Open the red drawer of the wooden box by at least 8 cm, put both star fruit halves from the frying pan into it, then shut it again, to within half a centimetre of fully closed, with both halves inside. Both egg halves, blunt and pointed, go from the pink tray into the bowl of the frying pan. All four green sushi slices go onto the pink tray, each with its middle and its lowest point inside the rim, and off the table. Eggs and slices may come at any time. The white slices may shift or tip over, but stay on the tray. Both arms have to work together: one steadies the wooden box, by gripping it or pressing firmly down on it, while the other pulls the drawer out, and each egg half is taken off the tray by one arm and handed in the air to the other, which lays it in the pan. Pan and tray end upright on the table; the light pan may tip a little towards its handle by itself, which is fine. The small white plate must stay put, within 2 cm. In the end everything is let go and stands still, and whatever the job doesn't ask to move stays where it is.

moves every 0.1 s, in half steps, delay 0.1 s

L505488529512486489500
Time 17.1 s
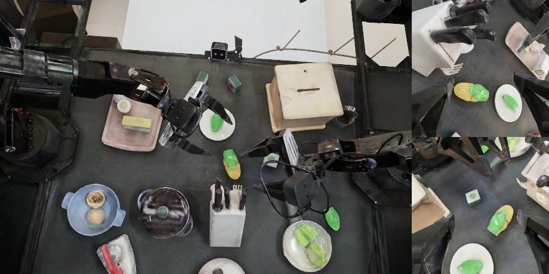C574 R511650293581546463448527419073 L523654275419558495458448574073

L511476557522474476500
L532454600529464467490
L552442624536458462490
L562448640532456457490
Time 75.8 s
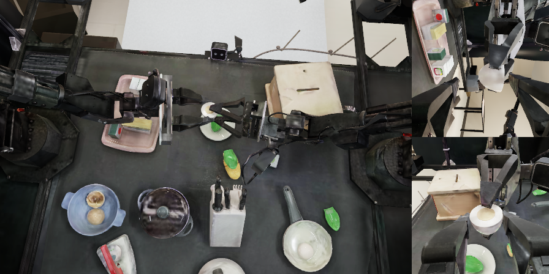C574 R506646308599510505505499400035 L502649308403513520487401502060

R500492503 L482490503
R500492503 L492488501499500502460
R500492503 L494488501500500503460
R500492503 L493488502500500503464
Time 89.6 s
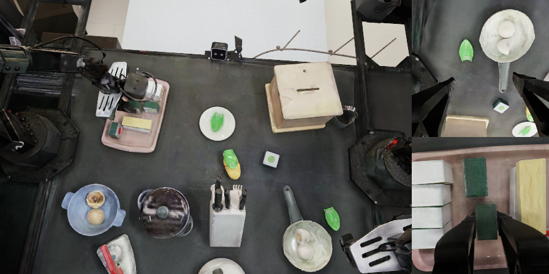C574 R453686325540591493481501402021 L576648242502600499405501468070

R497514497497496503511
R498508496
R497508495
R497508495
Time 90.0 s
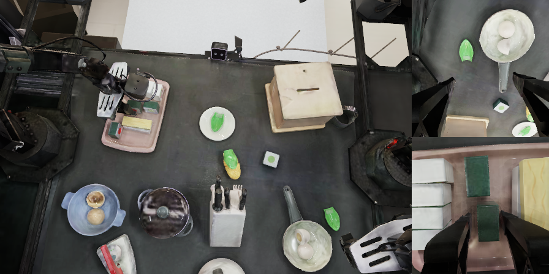C574 R453687326540592494482501402032 L576648242502600499405501468070

R497508495
R498478493
R498450493
R533422485498502499506
R568412475499504494506
R607430460499506492507
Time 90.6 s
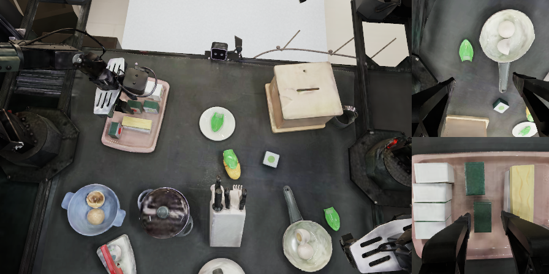C574 R455679324539592492484499401036 L576648242502600499405501468070

R628450449500506490500
R639462445500506490505
R643464446502506488500
R643466446500504487505
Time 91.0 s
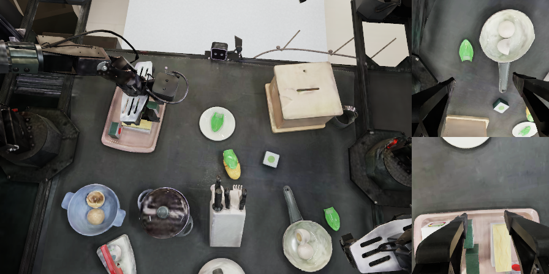C574 R475671315542590491482499402043 L576648242502600499405501468070

R646466446500504487500
R646464446500504487506
R646462446500504487500
R645460444498504486506
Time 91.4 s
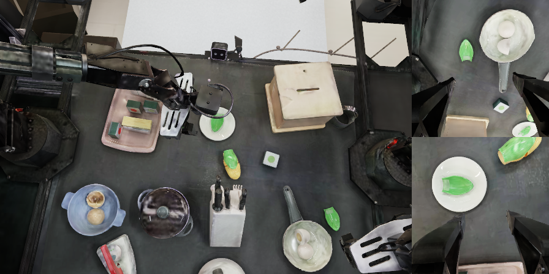C574 R500667306547588490480499402049 L576648242502600499405501468070

R644460442498504486500
R642478442498504486500
R639498442500504487500
R607518453500504490500
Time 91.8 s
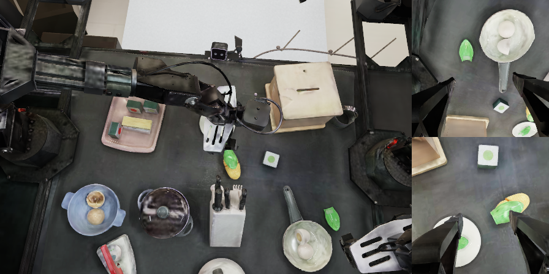C574 R524665297551585488478500402053 L576648242502600499405501468070

R577528465501502493500
R546510481499500494500
R526492490499500494500
R517478495499500492500
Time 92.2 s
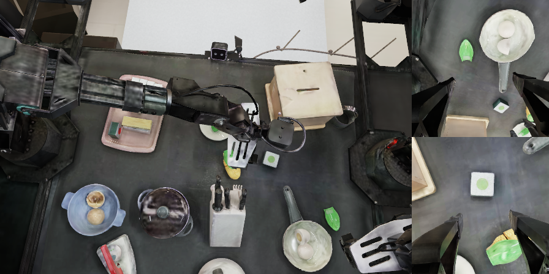C574 R534672291551585488477500403053 L576648242502600499405501468070

R514476496499500492500
R512476497501498493500
R510478498
R510478498
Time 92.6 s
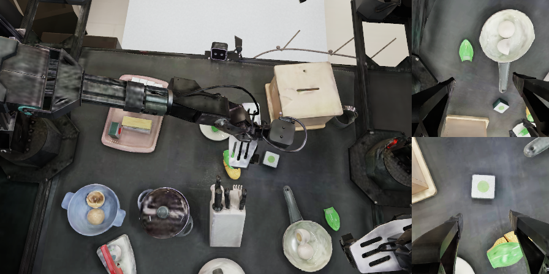C574 R535672291552584488477500403053 L576648242502600499405501468070

R511478496
R509478495
R509478495
R509478495
R509478495
R509478495
R509478495
R508478496
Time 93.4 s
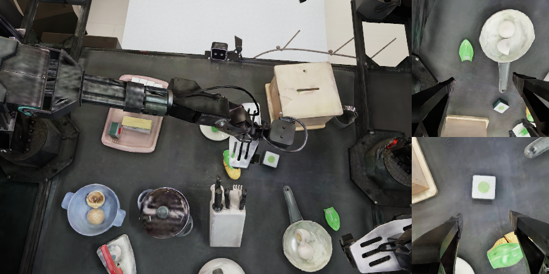C574 R535672291553584488478500403053 L576648242502600499405501468070

R506482499
R506484499
R504484498
R503484500
R503484500
R503484500
R503484500
R503484500
R503486500
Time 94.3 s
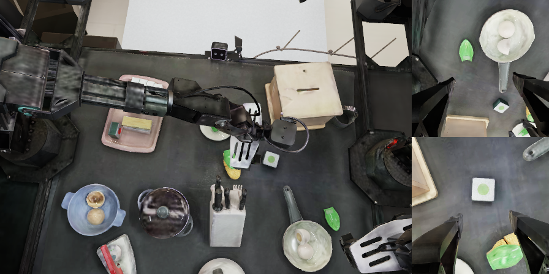C574 R536671291553584488478501403054 L576648242502600499405501468070

R503488500
R503492500
hold
hold
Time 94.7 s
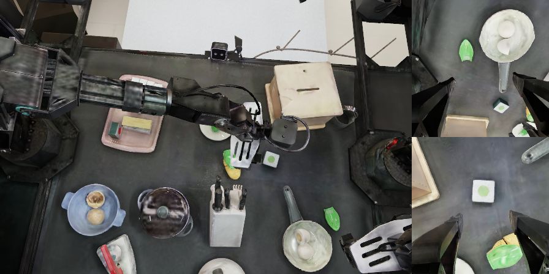C574 R536670291554583488478501403054 L576648242502600499405501468070

hold
R512524497500504500500
R523552493
R536584490499504502500
R542602490
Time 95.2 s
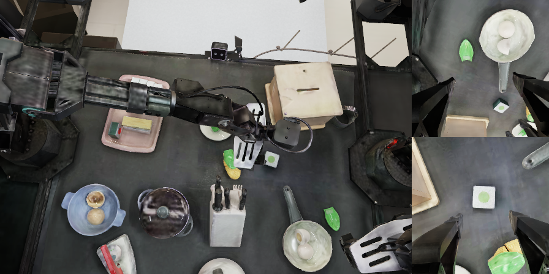C574 R539672290556582487476501403054 L576648242502600499405501468070

R539594490
R532580489
R518554494
R506534499
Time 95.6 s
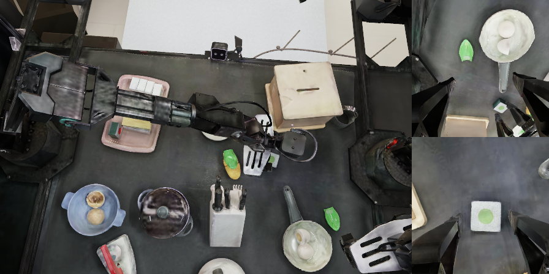C574 R546684288555582487476500403054 L576648242502600499405501468070

R499524502500502503460
R497522500501502506460
R496522502501502506473
R493522502501500506477
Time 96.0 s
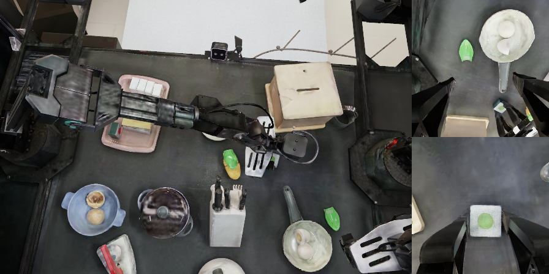C574 R547685288555582486475501403037 L576648242502600499405501468070

R495522503500500503477
R496522502500500503477
R493522502
R492524501
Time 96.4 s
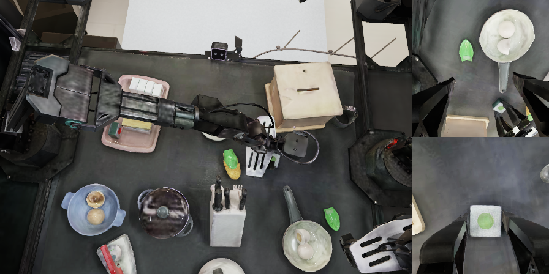C574 R547685288556582486475501403037 L576648242502600499405501468070

R475494506
R458466510
R425432527
R397416543
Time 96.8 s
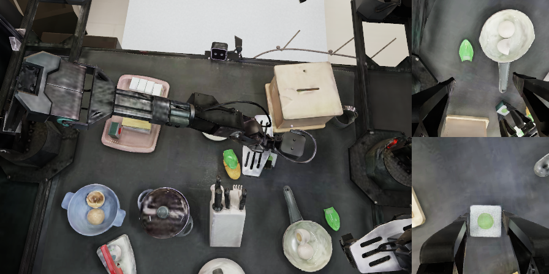C574 R543681288555582486474501403037 L576648242502600499405501468070

R371430561500496503490
R357450572499492504490
R347476572498492506490
R344492570499492504490
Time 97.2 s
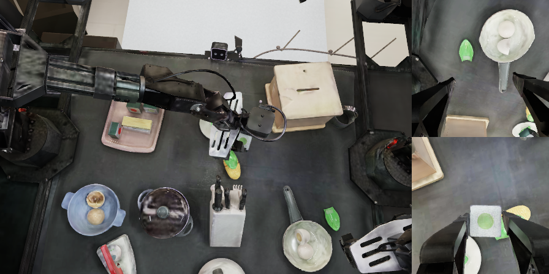C574 R523666297556582487475501403037 L576648242502600499405501468070

R341510567498492506490
R341522564498492506490
R339530563497492507490
R339534560497492507490
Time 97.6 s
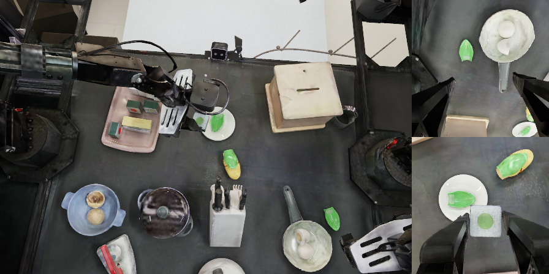C574 R496663308557581488477502403037 L576648242502600499405501468070

R337538559497492507490
R337540556495492509490
R338548552492492509490
R337556546491492508490
